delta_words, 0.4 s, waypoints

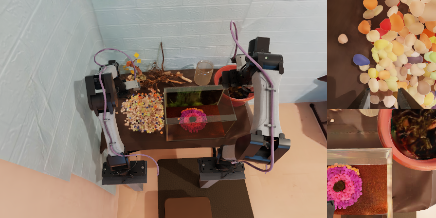R 286 608 479, -2 90 44, 100 0 5, 90. L -224 879 605, 25 97 7, 30 -1 -96, 23. Camera 917, -2 86 50, 100 2 0

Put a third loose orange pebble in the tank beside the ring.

R right 0 L right 8 down 8 away 3 tipright 2 open 1
